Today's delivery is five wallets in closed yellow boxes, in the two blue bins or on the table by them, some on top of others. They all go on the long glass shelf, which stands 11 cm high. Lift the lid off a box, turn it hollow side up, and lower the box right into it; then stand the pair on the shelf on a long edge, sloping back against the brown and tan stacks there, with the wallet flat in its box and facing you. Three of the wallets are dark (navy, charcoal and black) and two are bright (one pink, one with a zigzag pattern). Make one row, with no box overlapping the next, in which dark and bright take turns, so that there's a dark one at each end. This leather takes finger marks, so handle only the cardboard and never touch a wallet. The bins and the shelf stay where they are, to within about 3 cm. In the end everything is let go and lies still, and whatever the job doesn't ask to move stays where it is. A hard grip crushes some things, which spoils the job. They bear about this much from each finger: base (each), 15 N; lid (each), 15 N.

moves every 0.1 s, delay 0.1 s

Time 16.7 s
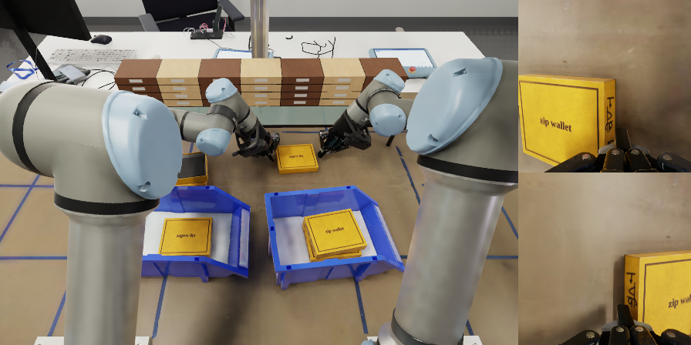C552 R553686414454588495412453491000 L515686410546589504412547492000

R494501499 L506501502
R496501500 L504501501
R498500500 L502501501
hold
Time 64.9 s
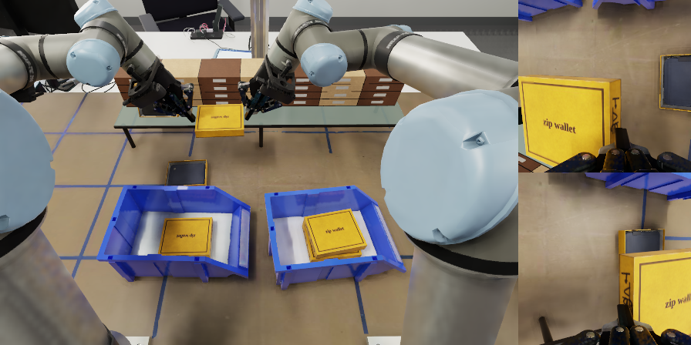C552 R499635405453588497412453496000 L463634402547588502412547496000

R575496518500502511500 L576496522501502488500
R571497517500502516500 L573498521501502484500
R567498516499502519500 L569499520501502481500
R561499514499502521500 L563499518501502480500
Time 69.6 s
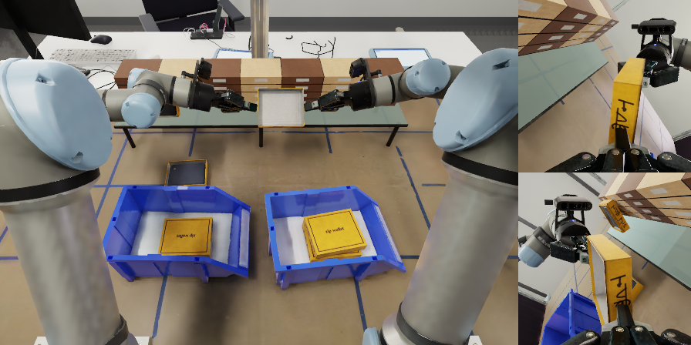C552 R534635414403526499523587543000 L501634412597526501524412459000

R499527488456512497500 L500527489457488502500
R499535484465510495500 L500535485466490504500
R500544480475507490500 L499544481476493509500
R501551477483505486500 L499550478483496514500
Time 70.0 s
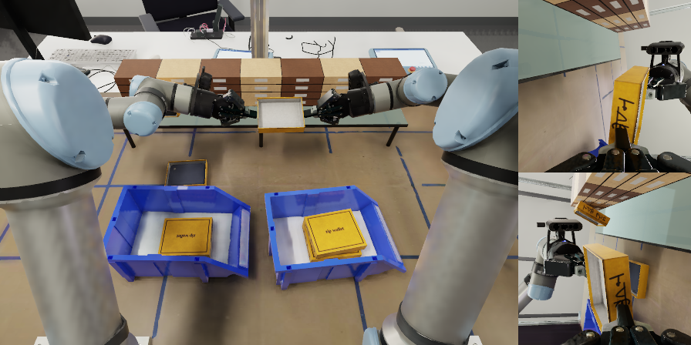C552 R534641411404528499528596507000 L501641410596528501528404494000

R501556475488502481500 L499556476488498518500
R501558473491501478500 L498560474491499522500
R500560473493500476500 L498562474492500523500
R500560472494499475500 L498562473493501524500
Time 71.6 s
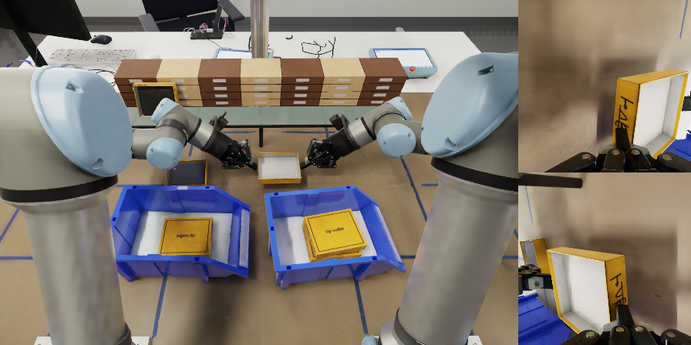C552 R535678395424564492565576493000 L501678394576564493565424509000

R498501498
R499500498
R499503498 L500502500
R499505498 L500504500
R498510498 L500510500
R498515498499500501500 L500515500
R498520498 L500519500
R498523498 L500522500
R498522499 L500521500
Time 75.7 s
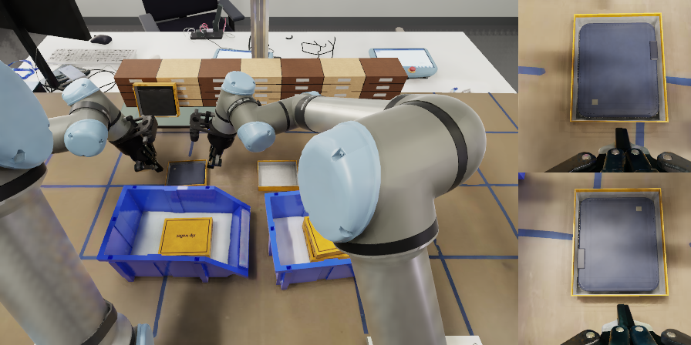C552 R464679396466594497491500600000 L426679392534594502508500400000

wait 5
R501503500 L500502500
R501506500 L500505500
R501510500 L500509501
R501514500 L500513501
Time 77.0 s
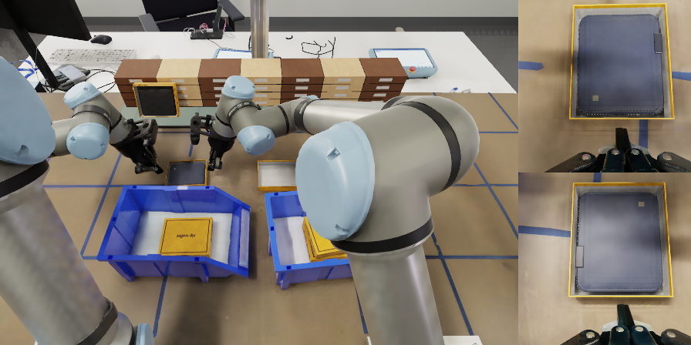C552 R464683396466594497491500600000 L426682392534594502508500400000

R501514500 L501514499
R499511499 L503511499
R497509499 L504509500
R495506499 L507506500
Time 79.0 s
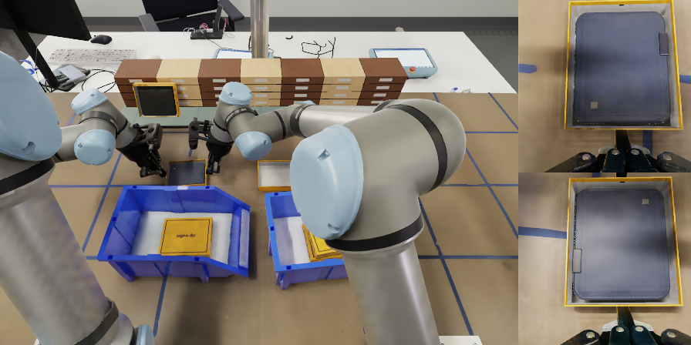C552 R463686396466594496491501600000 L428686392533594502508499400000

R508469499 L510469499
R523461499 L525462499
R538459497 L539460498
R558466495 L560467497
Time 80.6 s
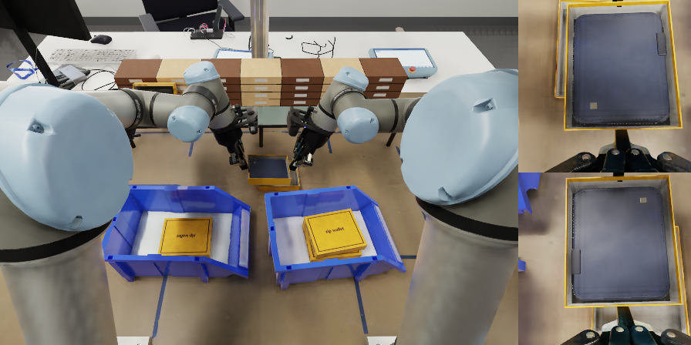C552 R531675390461591487497513599000 L496672388528595489503488401000

R518499497 L520499500
R509499498 L511499500
R504498499 L506499500
R502498499 L503500500
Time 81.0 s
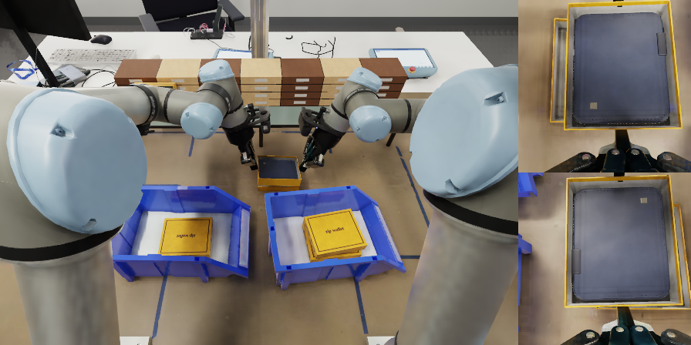C552 R535675390460591486497514599000 L500672388528595487503486401000

L502500500
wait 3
R500499502 L501499503
R500499504 L501499505
R499501508 L501501510
R499503513 L501503513
R499507514 L501507516500501500500
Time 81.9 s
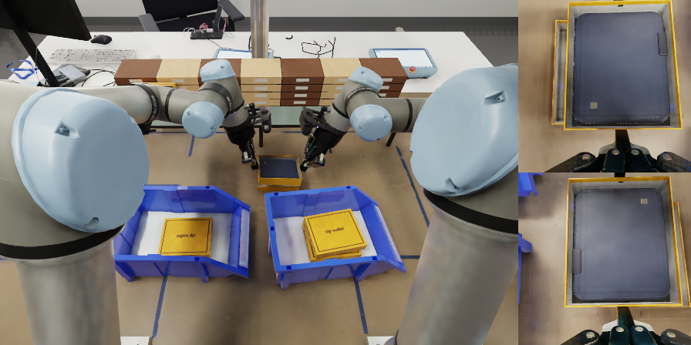C552 R535675391460591486497514599000 L501672390528595487503486401000

R499509515500501500500 L500510517
R499511512 L500512514
R499512509 L500513510
R499510506 L501511507
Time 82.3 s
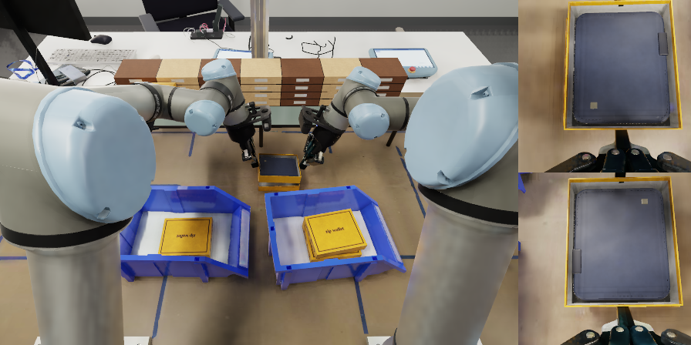C552 R535677394460591486498514599000 L501675393528595487502486401000

R499509504 L501509504
R501506503 L502506504
R502504504 L504504505
R503502505 L505502506500501499500
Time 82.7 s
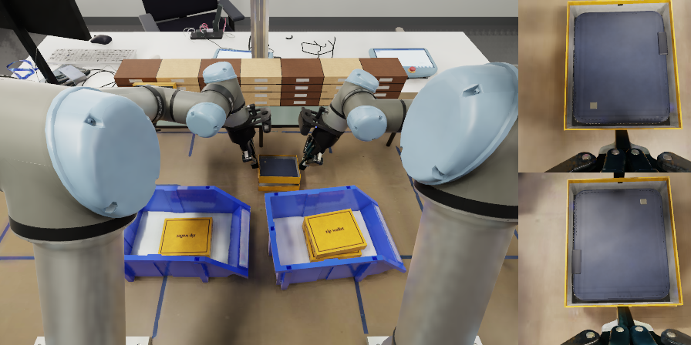C552 R535679395460591486498514599000 L501677394527595487502486401000

R504501505 L506501506
R504500505500500498500 L506503505500501497500
R503500504500500496500 L505505504500500495500
R502501503501500494500 L504508503501500494500
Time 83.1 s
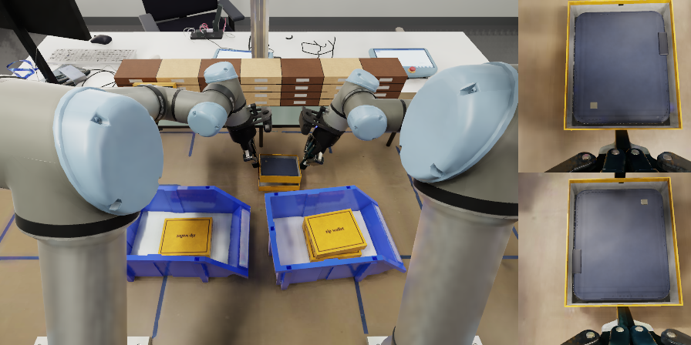C552 R537680396461591486498514599000 L502678395528595487502486401000

R501502502503500494500 L502510503503500493500
R500505501505500495500 L502511501506500494500
R500507500508500497500 L502511501508500496500
R500508499510500498500 L501511500510500497500
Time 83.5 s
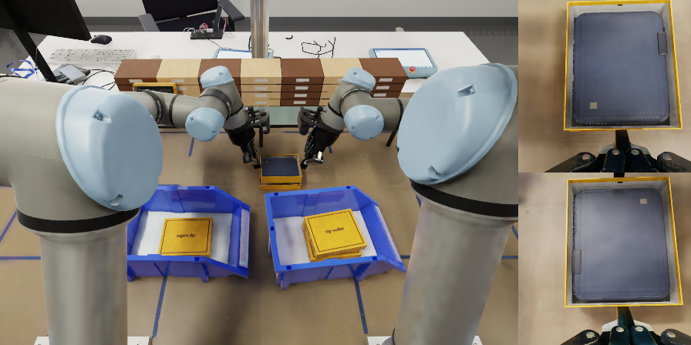C552 R537681397466593488499512599000 L502681396533594489501488401000

R500508499511500499500 L501509500511500498500
R499506499510500500500 L501506501510501499500
R499505499508500500500 L501504500508501500500
R501503499506500500500 L499502500506501500500
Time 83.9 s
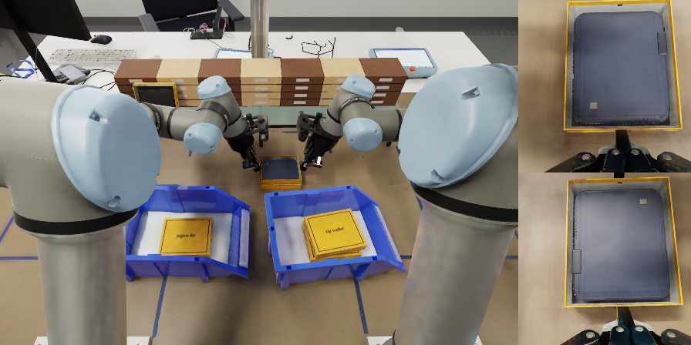C552 R537683397466594496499504600000 L502683396534594497501496400000

R503501499504500500500 L498500500504500500500
R506500499501500500500 L495500500501500500500
R509500500499500500500 L492500500499500500500
R509503499492499500500 L492502500492500500500
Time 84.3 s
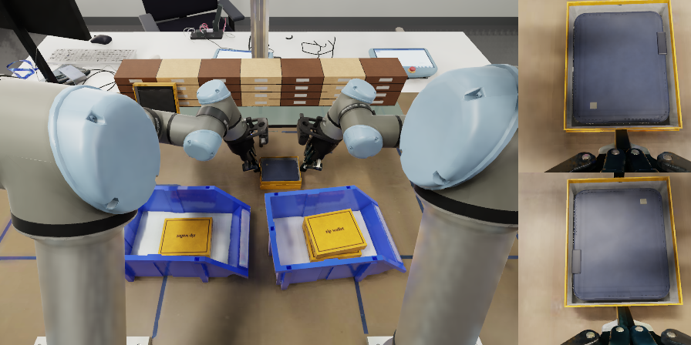C552 R537684397466594499499501600000 L502684396534594499501499400000

R507505499486499500500 L493505499486499500500
R504509499479499500500 L496507499480499500500
R503512499475499500500 L497511498475499500500
R502511499476499500500 L498510498477499500500
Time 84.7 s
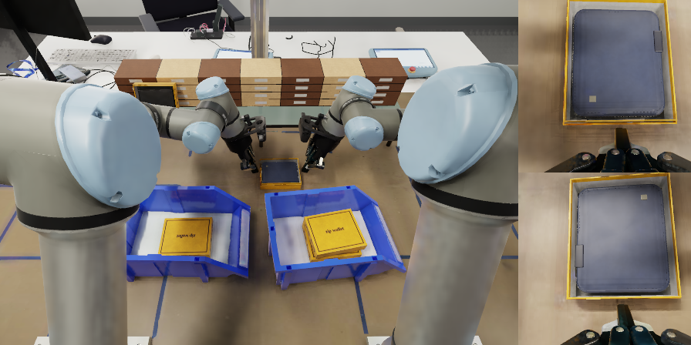C552 R539685396466593487498514599000 L500685395534593488501487401000

R501509499480499500500 L499509499480499499500
R501506500486500500500 L499506500486499499500
R501504500491500500500 L499503500491500499500
R501502500495500500500 L499502501495500500500
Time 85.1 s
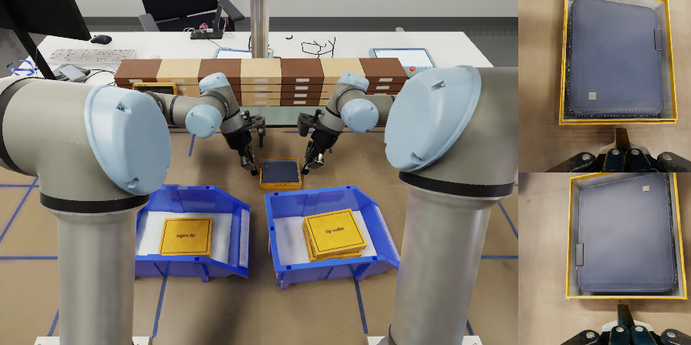C552 R539687396466590472498529596000 L500687395535590474502471404000

hold
hold
hold
hold
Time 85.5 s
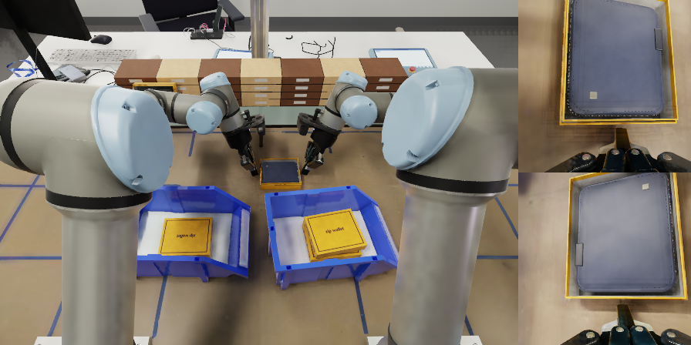C552 R539687396466589470498531595000 L500687395535589471502469405000

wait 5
R499500500 L501500499
R498500499 L502500498
R496500498 L504500498
R494500498 L505499498
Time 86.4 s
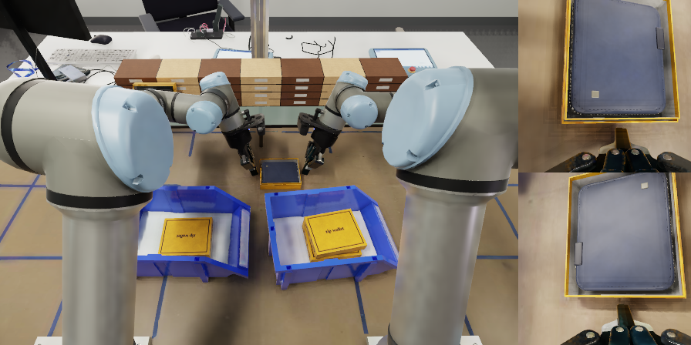C552 R539687396466589470498531595000 L500688395534590472502469405000

R494500498 L505499498
R494499499 L505499499
R496499499 L504499499
R497499499 L503499499
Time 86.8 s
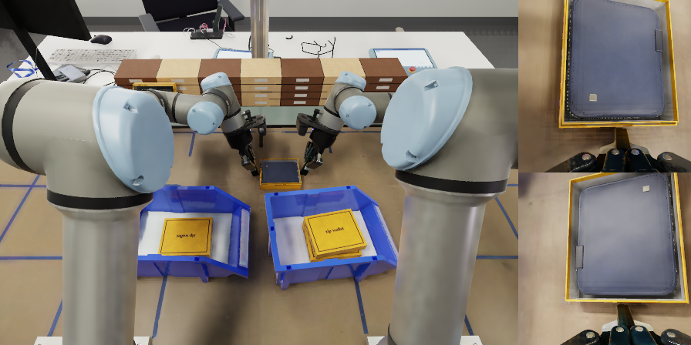C552 R538688396467589470498531595000 L501688394534590472502469405000

R498499500 L502499500
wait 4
R499496500 L501496500
R499493500 L501492500
R499483500502499500500 L501483500501500500500
R499474500503499500500 L501473500503500500500
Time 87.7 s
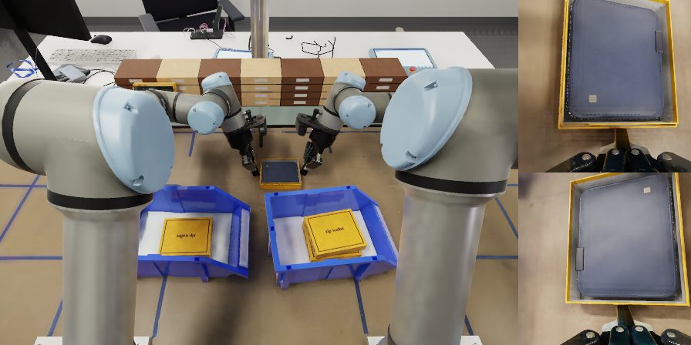C552 R538687396467589470498531595000 L501687394534590471502469405000

R501462500508499500500 L503461500508500500500
R502453500512500500500 L504452500512500500500
R509444500519500501500 L511443500519500500500
R515437501525500501500 L517436501525500500500
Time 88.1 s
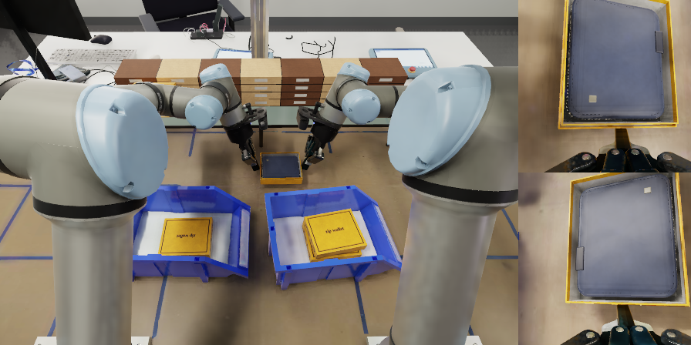C552 R538677396467591476498524597000 L502678395534591478502476403000

R526433501532500502500 L528431501532500500500
R534430501537500502500 L536428501538500501500
R544432501542500502500 L546430501543500501500
R551434501546500502500 L553432501546500501500
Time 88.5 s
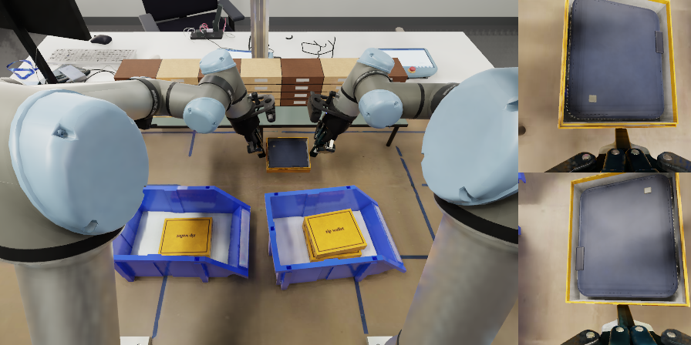C552 R545662397466594502498498600000 L508662395533594503502503400000

R559441501548500501500 L561439501548500501500
R565448501549500501500 L567446501548501500500
R570460501548500501500 L572458501547501500500
R574470501546500501500 L575468500546501500500
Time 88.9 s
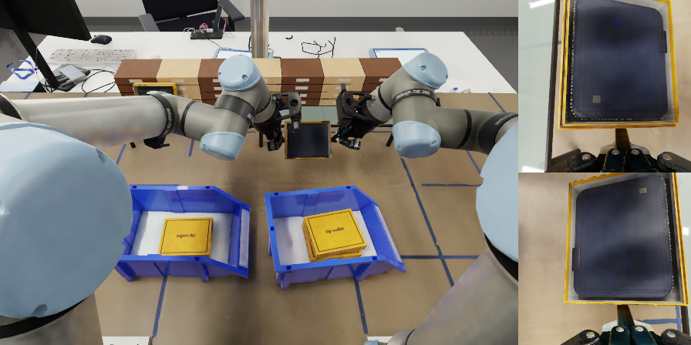C552 R560648398465585538498459591000 L523648396533586540501542409000

R576480505542500501500 L577480505542500500500
R576488509538500500500 L578489509538500500500
R575493519532500500500 L576494519532500500500
R573497529526500500500 L574496529526500500500
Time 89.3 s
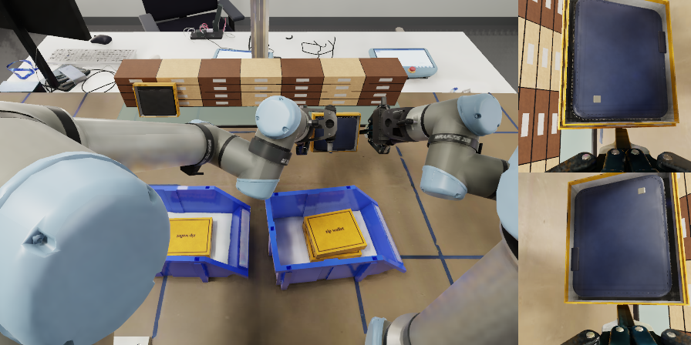C552 R578643400465567565499430571000 L541643398533567566501570428000

R568499540519500500500 L569498541519501500500
R563500549512500500500 L565499550513501500500
R555500558507500500500 L557499558507501500500
R548500564504500500500 L550500564504501500500
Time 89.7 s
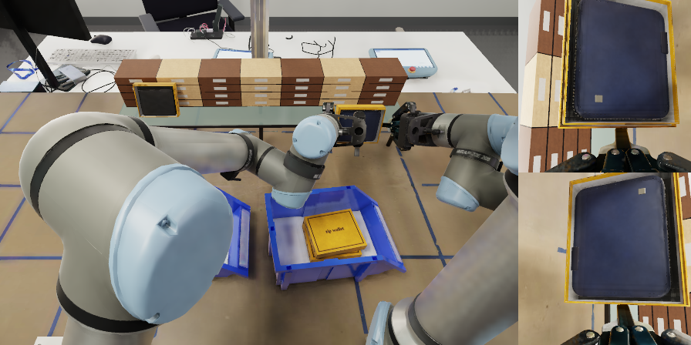C552 R594643410465557574499420560000 L558643409533556576501580440000

R537503568 L540503566
R529505569 L531505568
R518509566 L521508565
R510512563 L513511562
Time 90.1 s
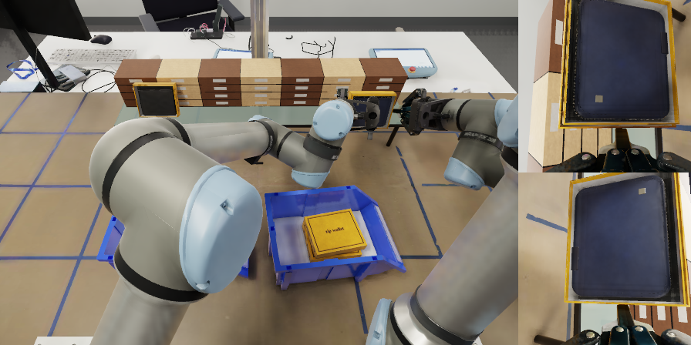C552 R604643426465555576499419559000 L567643425533555576501581441000

R505513554 L507513554
R501514547 L504514546
R500513534 L502512534
R499511524 L501511523
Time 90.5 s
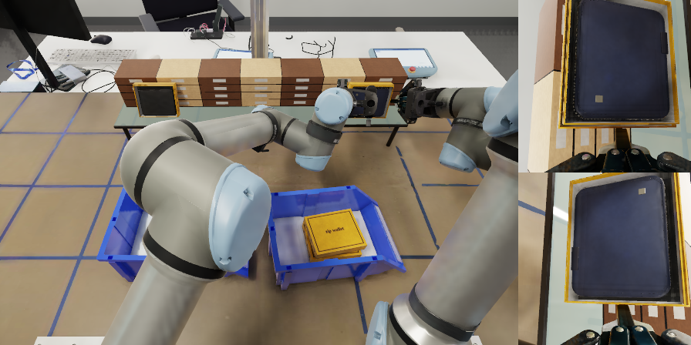C552 R605646438465555576499419559000 L569646437533555576501581441000

R499508514 L501508514
R498505508 L501505507
R498503504 L501503504
R498502502 L501502502
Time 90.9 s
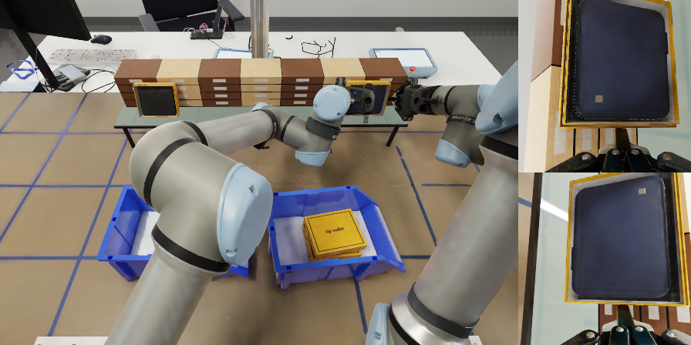C552 R605648442465555576499419559000 L569648441533555576501581441000

R498502501
R499501501
R499501501
hold
R498502502 L501502500
R498503503 L500504502499500500500
R498504505499499500500 L500505503
R498504506498499499500 L500506505498499499500
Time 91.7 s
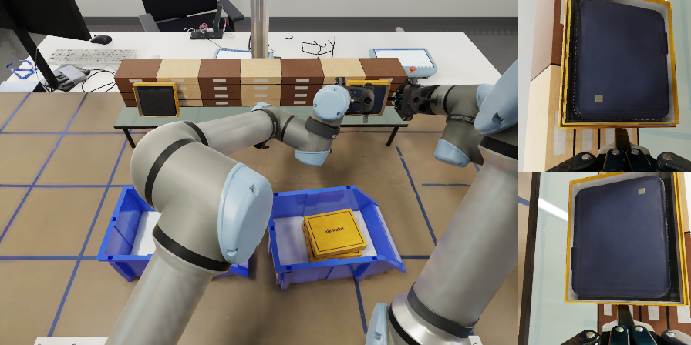C552 R605648442465555576499419559000 L569648441533555576501581441000

R499504505 L500505504
R499503504 L500504503
R501503502 L499503501
R502502501 L497502500
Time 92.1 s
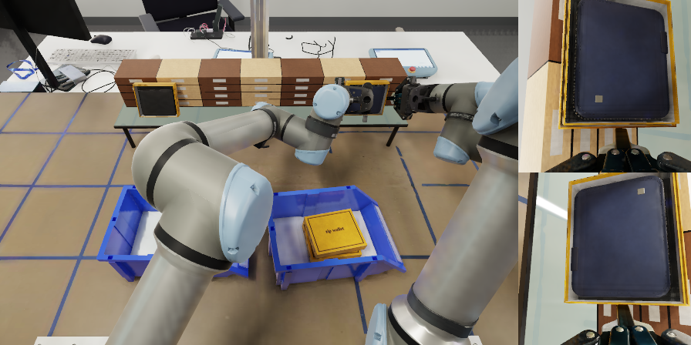C552 R605648444465557575498420560000 L569649442533556576502580440000

R503497495 L497497495
R503493490 L497492489
R502481476 L497479476
R502470464 L497467465
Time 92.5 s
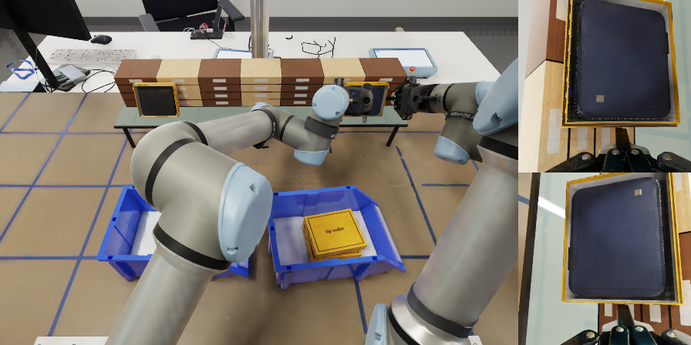C552 R605648442465557574498420560000 L568648440533556576502580440000

R499460446500499499500 L494458446499500501500
R496454431499498498500 L491452432
R489454417498493493500 L484453416495500503500
R484456406496488489500 L479455405492500504500
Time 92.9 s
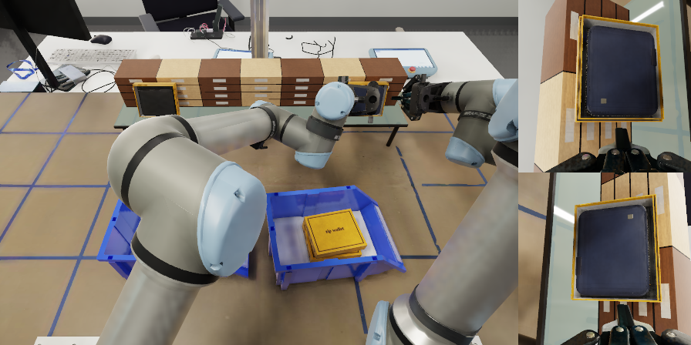C552 R605638429464558574496420560000 L567638427533557575501579439000

R476467401494479483500 L471467398487500506500
R471477399493472478500 L464477394483500507500
R465486396492462474500 L457487389478501509500
R461493394491455472500 L453494385474502510500
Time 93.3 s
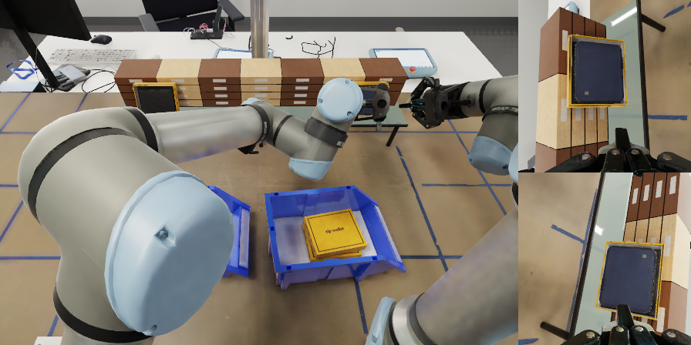C552 R599630406461567564473426561000 L561630403530567568497572431000

R458496390491448472500 L450498380471504510500
R455498388491443473500 L448500376468505509500
R454498388491439476500 L448500374467506508500
R455497390491437480500 L448500374467507507500
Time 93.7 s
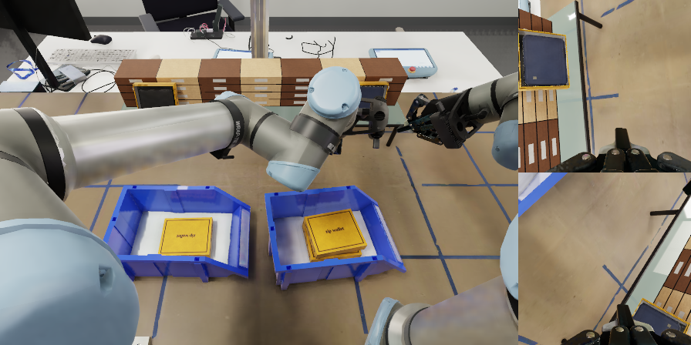C552 R588629380456581539433441546000 L549629374526583548489552416000

R457500396492439485500 L452503380468507505500
R459502402492441489500 L455505386470507503500
R463514414493447493500 L462516400473507502500
R468525424494453496500 L466526412476507501500
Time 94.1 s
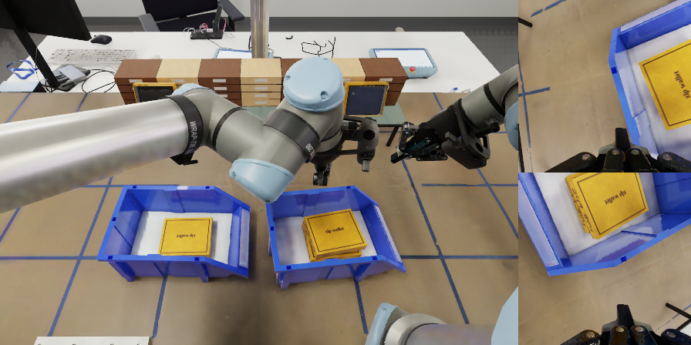C552 R577630356454588510412453510000 L538630346525594523482528406000

R475541441495464498500 L474542431481505500500
R481554454496472499500 L480554447486504500500
R488564470498482500500 L487563466491503500500
R493570482499489500500 L492569480495502500500
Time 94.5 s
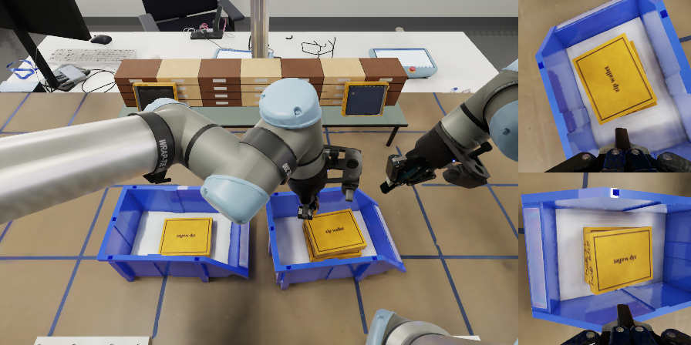C552 R571639342455589494412455486000 L532640330526596508478514403000

R496569490499494500500 L495568490497501500500
R498566495 L497566495
R500553497 L497553498
R500541498 L498542499
